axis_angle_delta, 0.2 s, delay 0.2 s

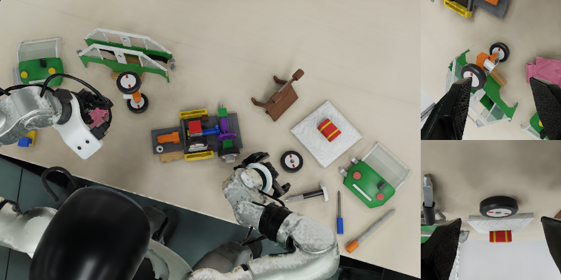R 302 -189 45, 53 -37 -77, 58 81 1, 72. L 244 179 186, 40 -24 -88, -68 57 -46, 52. Camera 55 -128 928, 28 11 -95, 36 -93 0

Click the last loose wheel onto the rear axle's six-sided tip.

right position: 0.5 -0.3 0.5; rotation: -0.76 -0.57 0.30 1.6; gripper: 7.3
left position: 0.0 0.0 0.0; rotation: 0.60 0.06 -0.80 0.1; gripper: 5.2
